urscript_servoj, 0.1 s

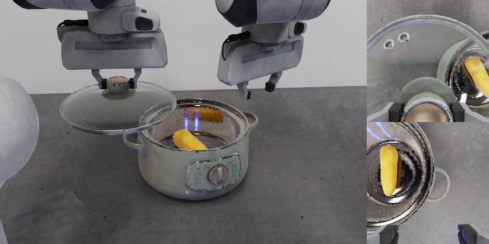R joints -13 -18 39 -156 18 140 25, 354 -145 209, 0 0 -100, 51 -86 0, 59. L joints -8 -16 -17 -153 -6 138 26, 368 140 228, 0 0 -100, 0 -100 0, 46. Camera -318 59 506, 88 -7 -48, -7 -100 0
servoj([-0.2199, -0.3223, 0.6817, -2.7269, 0.3195, 2.4447, 0.4379]) # right
rq_move(61) # right
servoj([-0.1327, -0.2741, -0.3031, -2.6731, -0.1102, 2.4077, 0.4454]) # left
rq_move(106) # left

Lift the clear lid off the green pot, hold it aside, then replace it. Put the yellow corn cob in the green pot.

servoj([-0.2183, -0.3946, 0.6085, -2.7719, 0.3409, 2.4123, 0.3467]) # right
rq_move(58) # right
servoj([-0.1565, -0.2276, -0.3528, -2.6235, -0.1106, 2.4048, 0.3676]) # left
rq_move(128) # left
